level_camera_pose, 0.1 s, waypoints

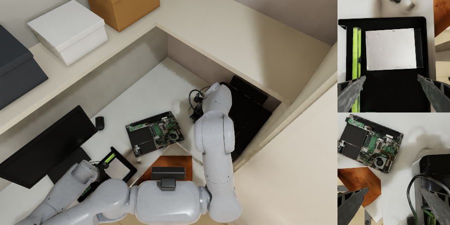R 167 964 549, -20 97 16, 72 3 69, 82. L -334 1167 274, 14 97 21, 75 3 -66, 82. Camera 1260, 1 86 51, 100 -1 0
R542741387480597516572503569082 L417792318514597521575503434082

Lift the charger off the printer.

R552729385483597520577500564082 L417792318514597520575503434083
